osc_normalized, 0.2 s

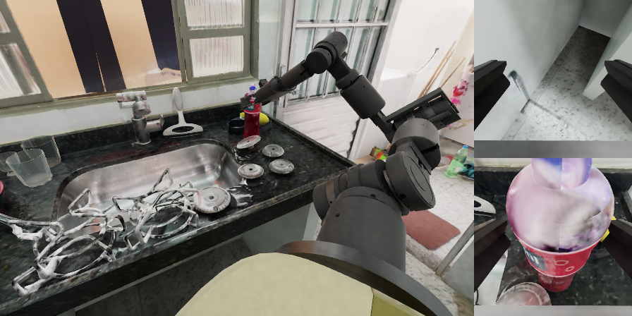R 487 -771 150, 73 -38 -56, -46 -89 0, 78. L 601 415 -353, 74 2 -67, 1 -100 -1, 78. Base. Head -57 32. Camera 87 -43 435, 46 -71 -53, -84 -54 0

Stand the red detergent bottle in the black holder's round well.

[0.010, -0.010, -0.020, 0.005, -0.009, -0.003, -1.00, 0.000, 0.000, 0.000, 0.000, 0.000, 0.000, -1.00, 0.000, 0.000, 0.000, 0.000, 0.000]
